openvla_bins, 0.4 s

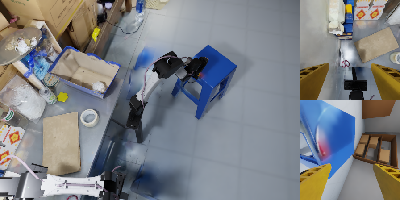R 356 -227 1424, 65 -34 68, 32 -69 -65, 94. L -465 333 814, -45 31 84, 21 -87 43, 94. Camera 1183, 0 -44 -90

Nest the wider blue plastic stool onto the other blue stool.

118 145 141 119 116 133 255 128 128 128 128 128 128 255
